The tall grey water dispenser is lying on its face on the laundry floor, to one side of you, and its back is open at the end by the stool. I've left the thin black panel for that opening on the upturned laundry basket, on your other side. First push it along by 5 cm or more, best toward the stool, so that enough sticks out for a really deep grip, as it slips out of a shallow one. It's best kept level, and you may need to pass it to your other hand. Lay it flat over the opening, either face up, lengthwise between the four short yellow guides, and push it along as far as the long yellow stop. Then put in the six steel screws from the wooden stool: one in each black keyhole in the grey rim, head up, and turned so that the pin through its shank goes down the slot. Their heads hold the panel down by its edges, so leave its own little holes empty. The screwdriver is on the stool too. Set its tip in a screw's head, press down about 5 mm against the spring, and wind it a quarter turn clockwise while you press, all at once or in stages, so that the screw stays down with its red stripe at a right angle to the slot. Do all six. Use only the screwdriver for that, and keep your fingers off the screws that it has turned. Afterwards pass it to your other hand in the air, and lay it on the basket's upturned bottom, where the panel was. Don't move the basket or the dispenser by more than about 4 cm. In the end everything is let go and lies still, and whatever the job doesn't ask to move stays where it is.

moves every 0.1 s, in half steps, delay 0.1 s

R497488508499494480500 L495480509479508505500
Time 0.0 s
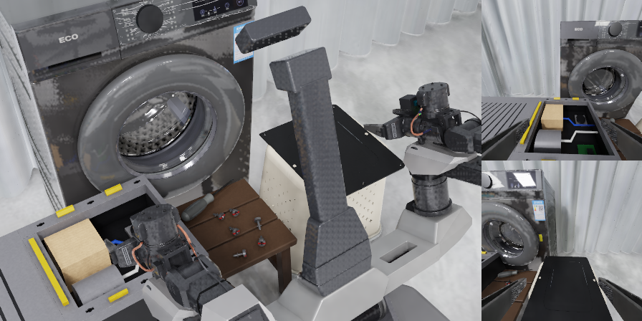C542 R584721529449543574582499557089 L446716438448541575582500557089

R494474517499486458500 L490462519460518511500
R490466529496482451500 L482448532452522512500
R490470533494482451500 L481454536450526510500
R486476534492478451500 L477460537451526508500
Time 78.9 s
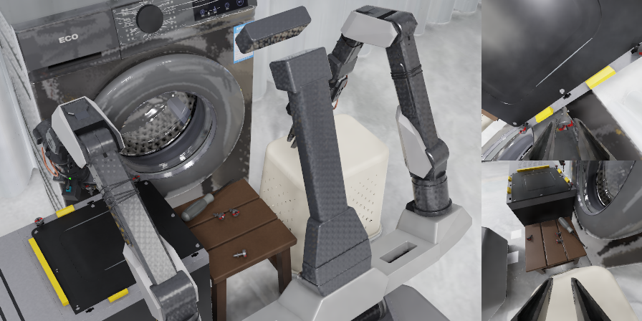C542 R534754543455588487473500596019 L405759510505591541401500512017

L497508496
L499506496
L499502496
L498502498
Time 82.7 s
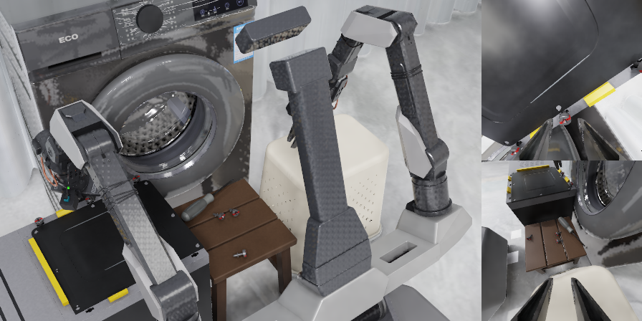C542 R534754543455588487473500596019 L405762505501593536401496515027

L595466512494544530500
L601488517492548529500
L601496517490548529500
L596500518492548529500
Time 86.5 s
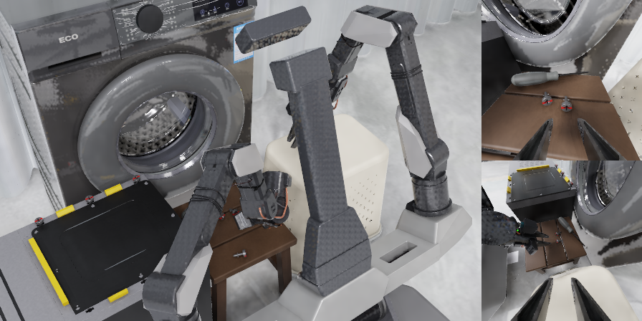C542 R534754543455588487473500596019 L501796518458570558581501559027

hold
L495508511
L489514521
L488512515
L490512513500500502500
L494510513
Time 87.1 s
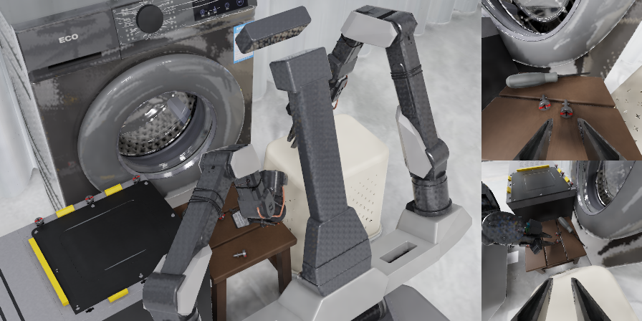C542 R534754543455588487473500596019 L499798521457570558581501559027

L492512513500502500500
L493508507
L493506507
L495506509
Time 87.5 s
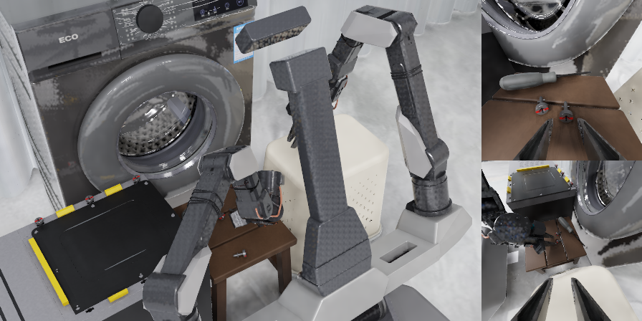C542 R534754543455588487473500596019 L498800523458570558582502557027

L495506507
L495506507
L495508507
L495506505
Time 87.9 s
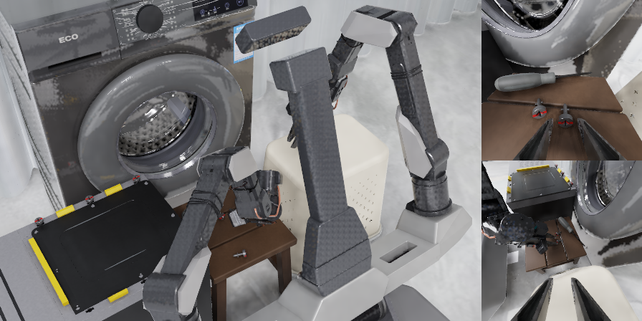C542 R534754543455588487473500596019 L497801525458570558582501558027

L496504501
hold
L500500500498500500473
L500500500498500500473
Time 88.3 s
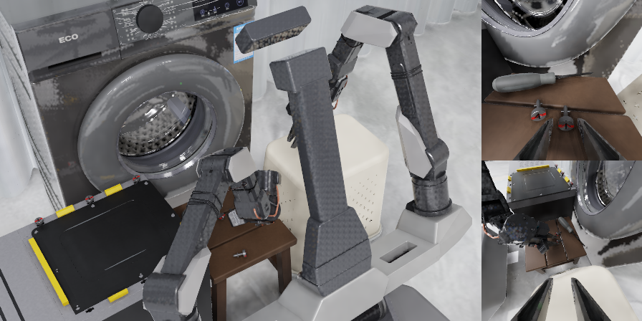C542 R534754543455588487473500596019 L497802526458570558582501558027

L500498500500500500485
L500500500500500500485
L500500500500500500485
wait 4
L502478502
L501456504
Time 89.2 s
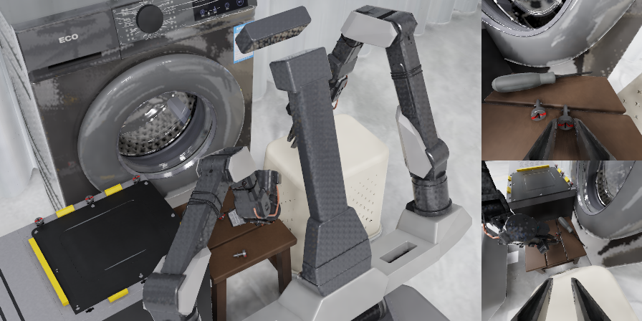C542 R534754543455588487473500596019 L497802526458570557582502557017

L496422487495500493490
L490402464486500486490
L481404441473502478490
L472412432465500473490
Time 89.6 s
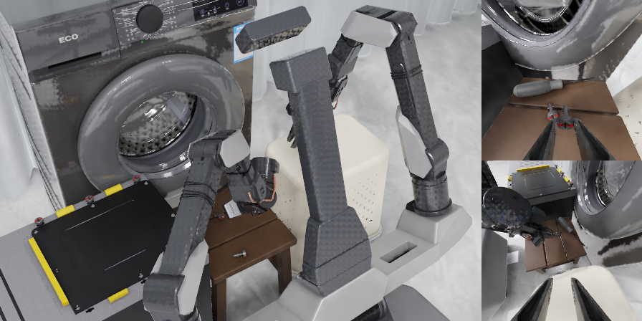C542 R534754543455588487473500596019 L495790520463578551582502558017

L462424419459500473490
L457428414457500470490
L453428413455498470490
L455428414455498470490
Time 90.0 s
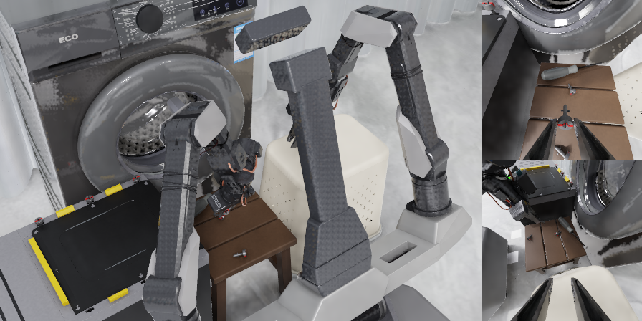C542 R534754543455588487473500596019 L490777503482595525583501556017

L455428414457498470490
L457430414457498470490
L455432414455500470490
L456436416455498470490
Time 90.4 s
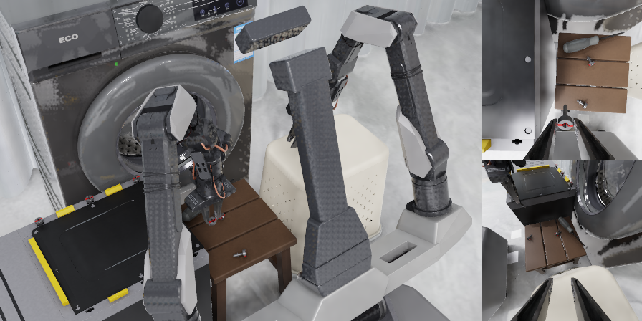C542 R534754543455588487473500596019 L482764484504600492584501555017

L455444414457498470490
L455450412457498470490
L467488441470498482490
L483526476487496494490
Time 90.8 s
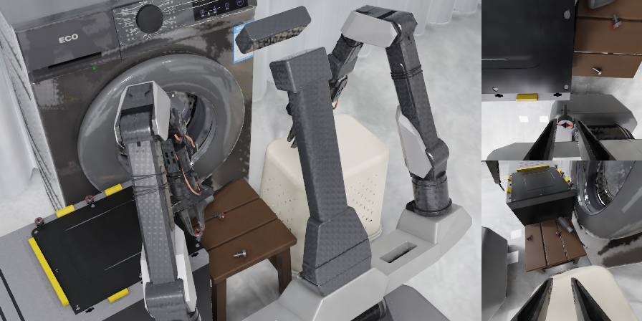C542 R534754543455588487473500596019 L475754467524590463584500555017

L497536494
L501528494
L501518496
L500514498
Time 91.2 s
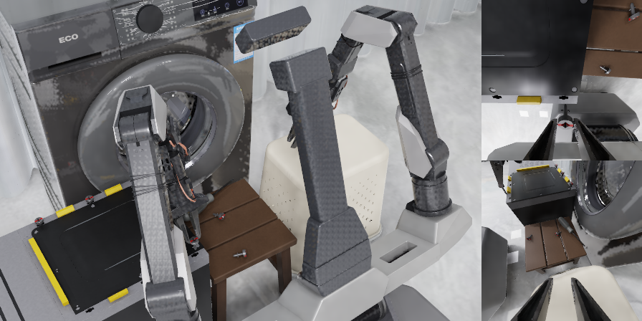C542 R534754543455588487473500596019 L474759466526588461583500556017

L500508498
L500504498
hold
hold
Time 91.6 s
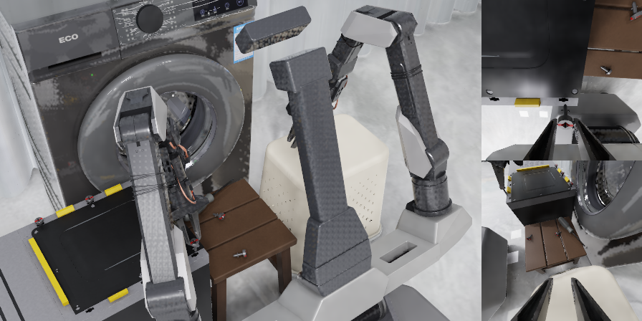C542 R534754543455588487473500596019 L474760466526588461583500556017

L501504494504502502490
L499504492507502505490
L499504492507502507490
L501502494507502505490
L502508496
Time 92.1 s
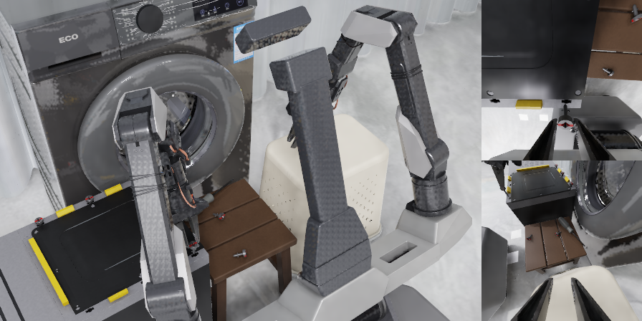C542 R534754543455588487473500596019 L473762464523590464583501555017

L502510496
L502512500
L500514498
L500514498
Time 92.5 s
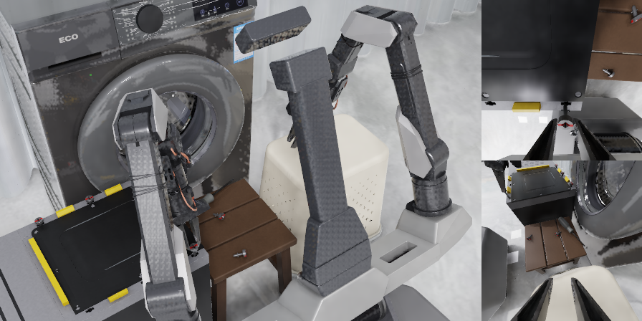C542 R534754543455588487473500596019 L473763464523591465583500555017

L500514498
L501514496
L501516496
L501510496
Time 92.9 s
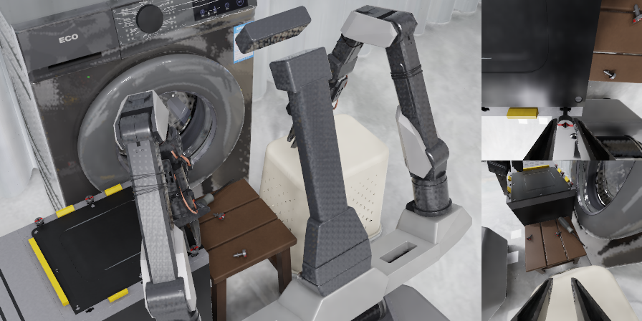C542 R534754543455588487473500596019 L473766465522591466584500555017

L501510496
L501512496
L501512496
L501506496
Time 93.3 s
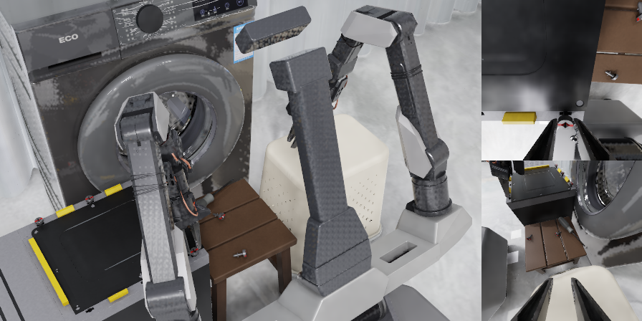C542 R534754543455588487473500596019 L473768465522591466584500555017

L501502496
L501502496
L501502496
L501502496
L501502496
L501502496
L501502496
L501502496
hold
L500502498498502502514
L500502498498502502512
L500502498498500500509
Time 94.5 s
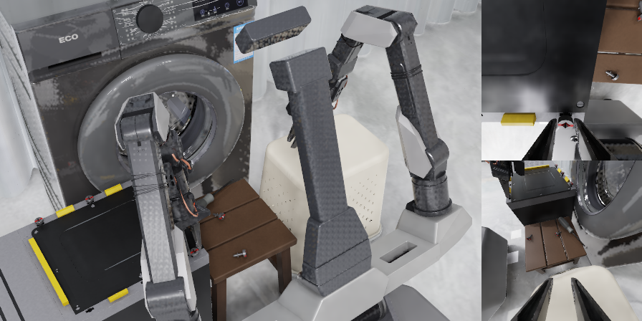C542 R534754543455588487473500596019 L473769464522591465584501555023

L499496504
L499494506
L499496504
L499498504
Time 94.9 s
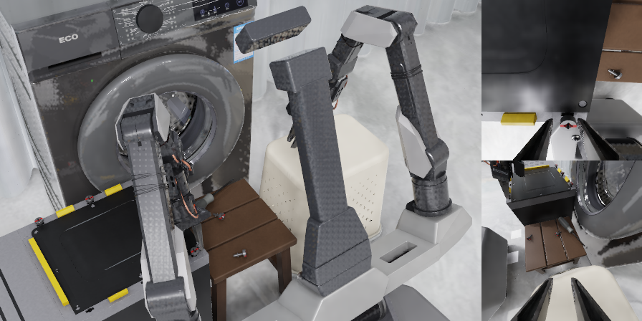C542 R534754543455588487473500596019 L473769464522591464584501554027

hold
L498480500
L497460496
L517458528513496510500
L536466563523492521500
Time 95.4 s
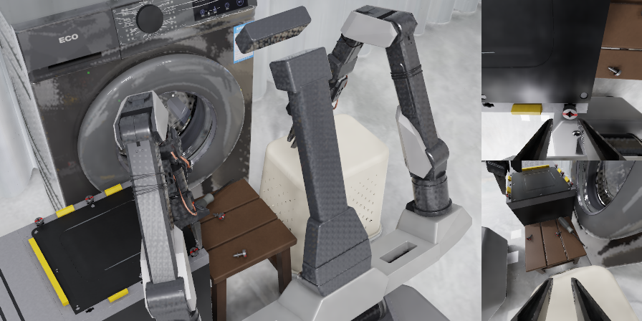C542 R534754543455588487473500596019 L473765463521591464583503556027

L558498586535492529500
L563526591540490533500
L564544585538492533500
L565550577536492533500
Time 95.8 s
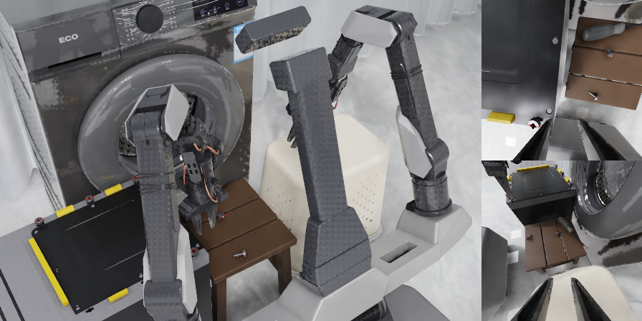C542 R534754543455588487473500596019 L481765479501599487576507564027

L561554574536490533500
L560556570536490533500
L554558565534488535500
L552560563534488535500
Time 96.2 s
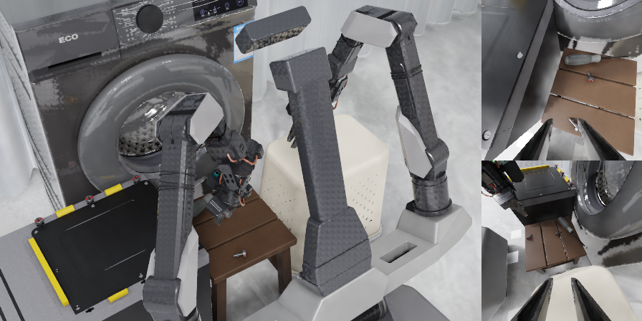C542 R534754543455588487473500596019 L490774494476596512568508573027

L549562561534488535500
L545566558536488535500
L537572559536488535500
L529578558534488533500
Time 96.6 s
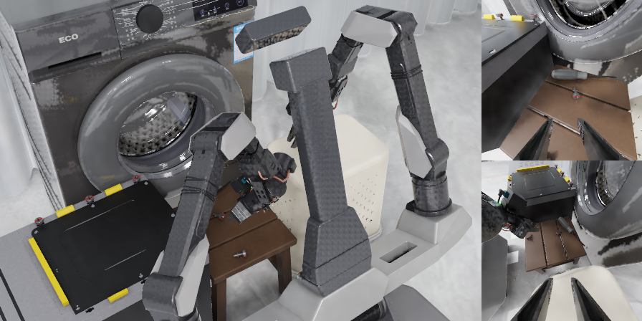C542 R534754543455588487473500596019 L497784508450581532559504581027

L505566543520492519500
L484550528505498507500
L475524521
L478512517
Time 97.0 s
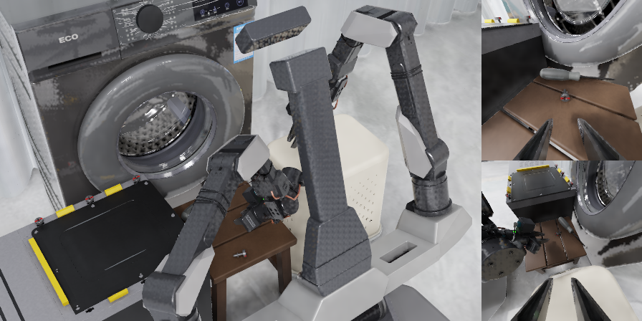C542 R534754543455588487473500596019 L498795515440570538556503583027

L489508511
L491508507
L494506503
L494506501
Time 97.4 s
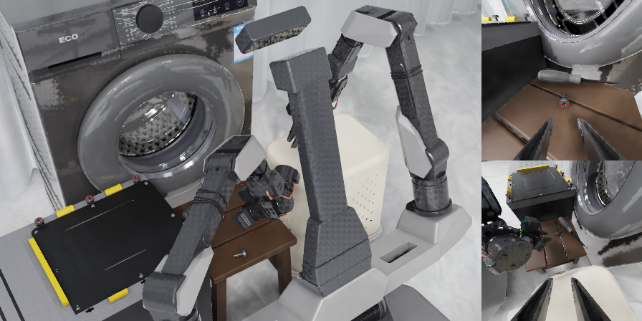C542 R534754543455588487473500596019 L496796517440570539555502583027

L498504500
hold
hold
hold
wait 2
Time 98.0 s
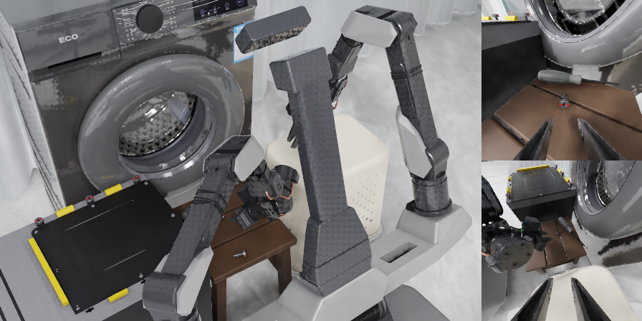C542 R534754543455588487473500596019 L495796517440570539555501583027

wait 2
L489506509
L478512517
L478510513
L480510512
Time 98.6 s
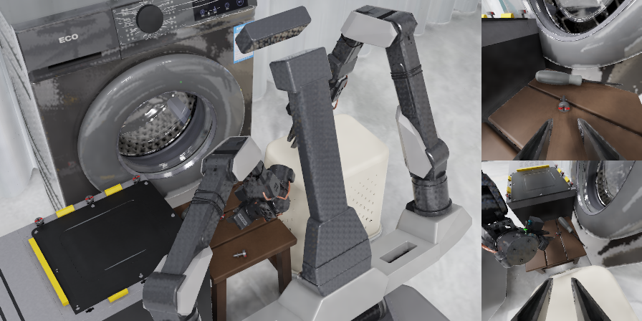C542 R534754543455588487473500596019 L493798519440570538555502583027

L486508514
L484508514
L487506508502498498500
L491506507
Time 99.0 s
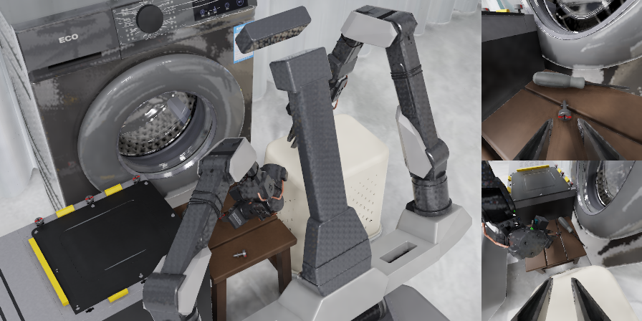C542 R534754543455588487473500596019 L490799521440570538555502583027

L493508507
L491508505
L489508505
L491506507
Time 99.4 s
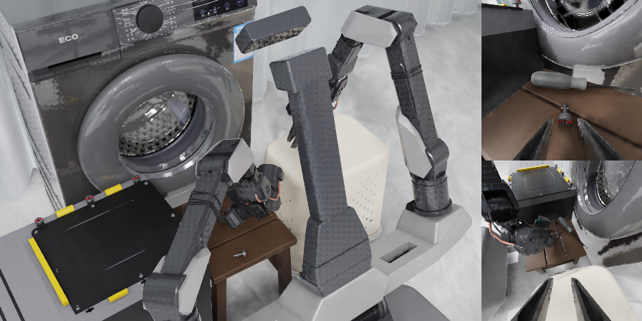C542 R534754543455588487473500596019 L488801522440570539555501584027

L493506505
L496502503
hold
L502498502502500500473
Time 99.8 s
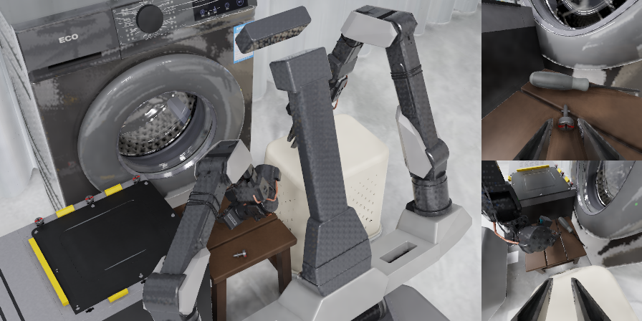C542 R534754543455588487473500596019 L487802523440570538555501584027

L502498502500500500473
L500498500500500500484
L500500500500500500484
L500500500500500500484
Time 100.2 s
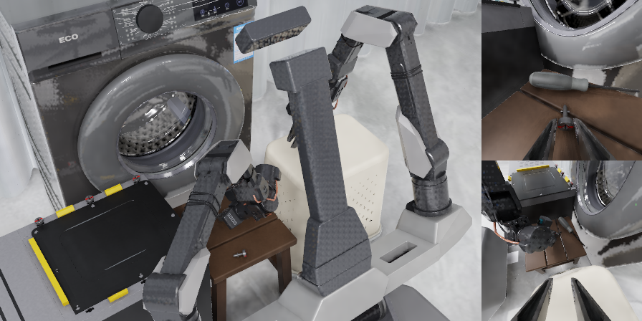C542 R534754543455588487473500596019 L487802523440570539555501584017

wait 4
L502478502
L503458504
L495420495501500496490
L490394481497502494490
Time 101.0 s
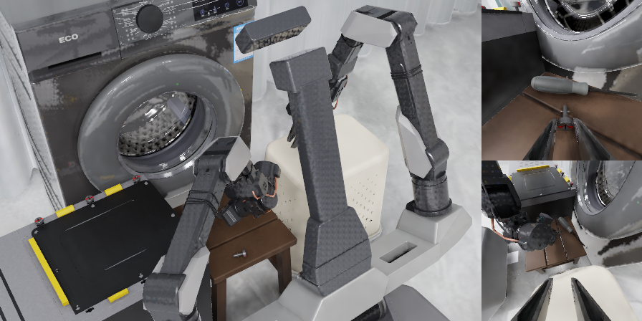C542 R534754543455588487473500596019 L486798523440571538554502584017

L479386461490506487490
L472390452486508482490
L457400440482508482490
L452408433480506479490
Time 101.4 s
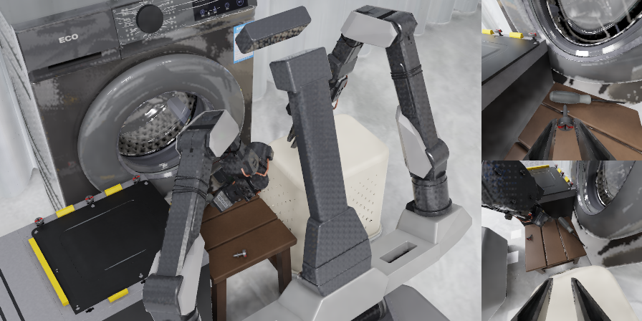C542 R534754543455588487473500596019 L483779515449579534559503581017

L443418426478506479490
L437424423478508479490
L442440430482506482490
L447454439486504484490
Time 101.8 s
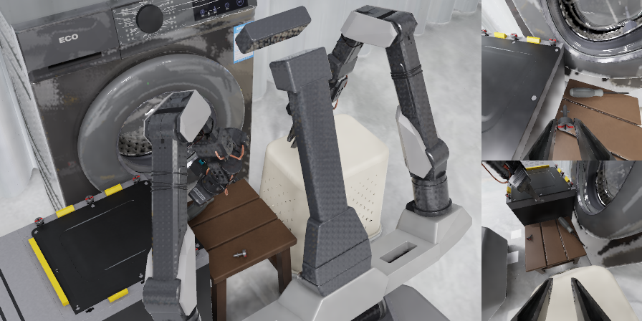C542 R534754543455588487473500596019 L474765501464590524564505577017

L453464442486504486490
L469478462489502493490
L467478461491502493490
L464480451488506486490
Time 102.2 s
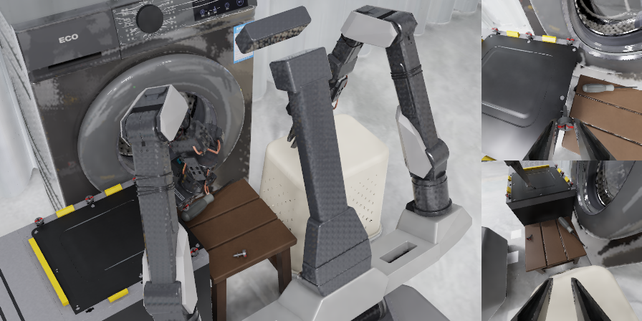C542 R534754543455588487473500596019 L466759491473595517567506574017

L449474439484504486490
L466480463491500493490
L467486461491500493490
L464488449486504486490
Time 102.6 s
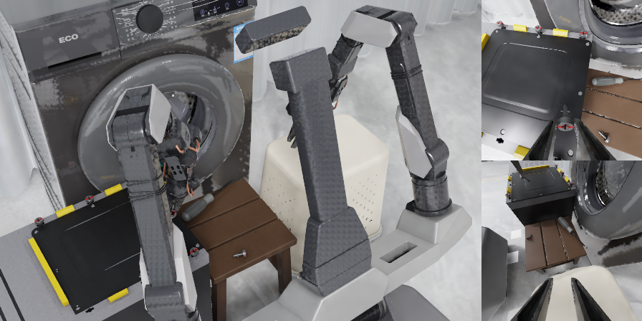C542 R534754543455588487473500596019 L460755483481598509570507571017

L448482435484504486490
L464484463491500493490
L467488461491500493490
L464490451488504486490
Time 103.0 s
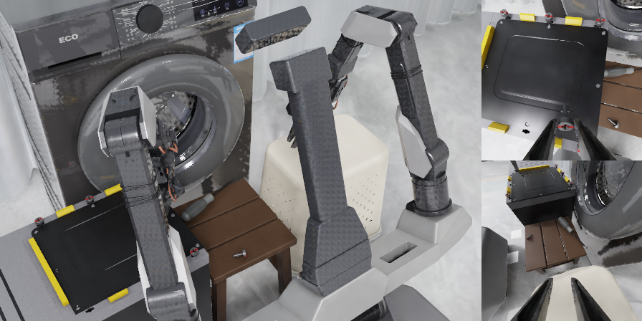C542 R534754543455588487473500596019 L453753473490599501573507568017

L447486439484502486490
L465490459489498493490
L467494459491498493490
L462494451487504488490
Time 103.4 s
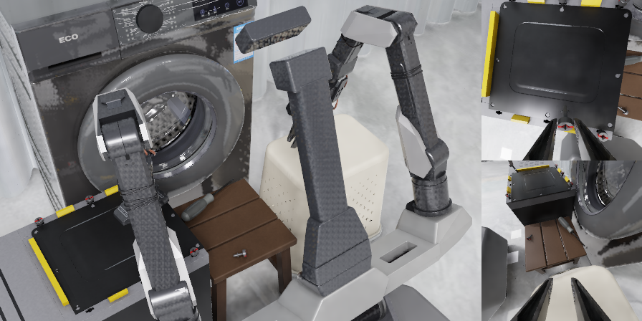C542 R534754543455588487473500596019 L446752464498600492576506565017

L448490437483502488490
L467494461491500493490
L466496465491498493490
L462496453488504486490
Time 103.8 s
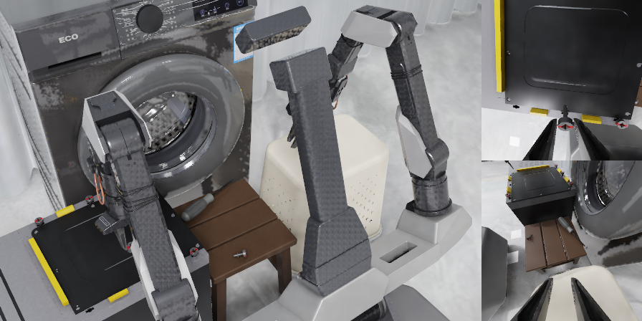C542 R534754543455588487473500596019 L440750455506599484578506562017

L449498439484502486490
L467500461489498493490
L467502461489498493490
L462502453488504486490
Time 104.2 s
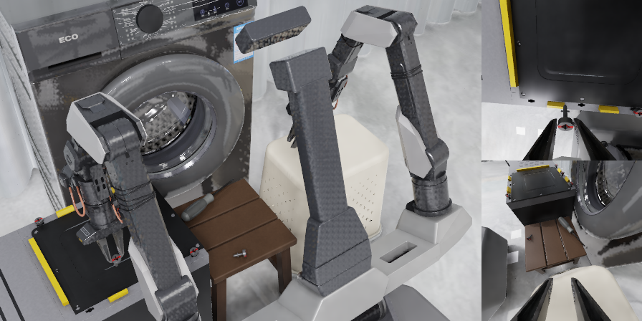C542 R534754543455588487473500596019 L433750446513596475581504559017

L451504439484502486490
L469504462489498491490
L469508462489498493490
L465512457489504491490
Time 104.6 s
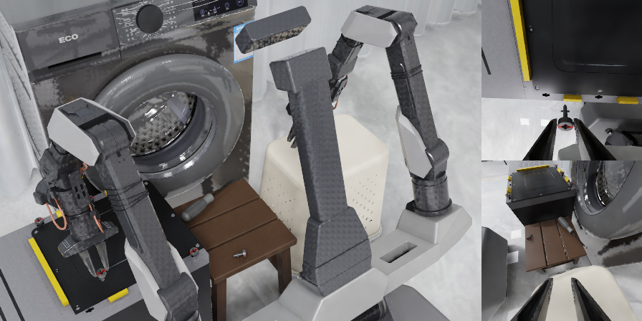C542 R534754543455588487473500596019 L426751437520593468582502557017

L462514453487502490490
L469512460489500491490
L483508478493500495490
L491516489
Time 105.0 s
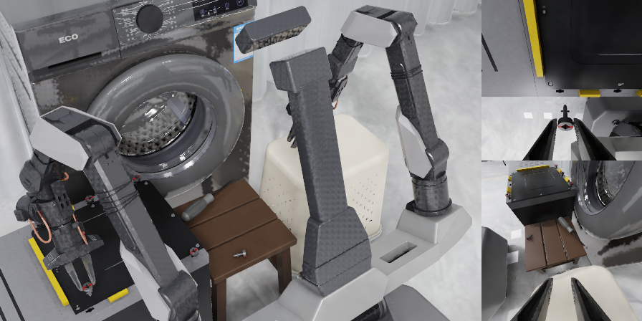C542 R534754543455588487473500596019 L420753429525589461584501555017

L497522496
L497524496
L501520494499500496490
L502514496
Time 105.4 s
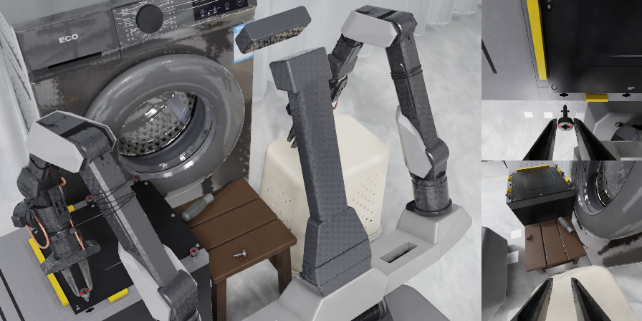C542 R534754543455588487473500596019 L419756429525589461584501555017

L500514498
L498514500
L500512498
L502512498
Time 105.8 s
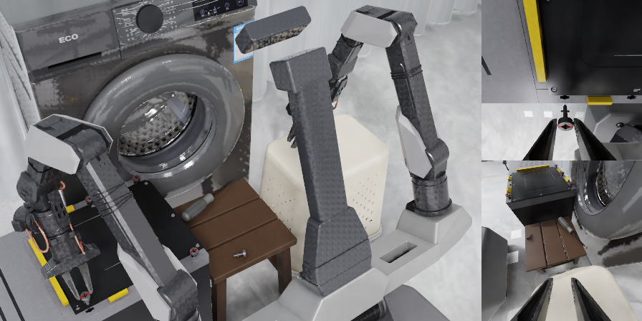C542 R534754543455588487473500596019 L418759428525588460584501555017

L502512498
L502510500
L504504499
hold
